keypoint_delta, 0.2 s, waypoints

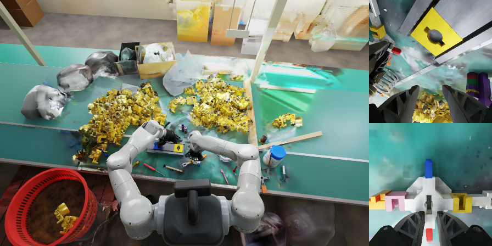R 64 1283 557, 0 100 0, -92 0 -40, 14. L -38 1198 649, 65 74 15, -53 30 79, 32. Camera 1310, -1 84 54, 100 1 0

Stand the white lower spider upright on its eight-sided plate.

R501509500486500493512500504 L500500500498501503502498496
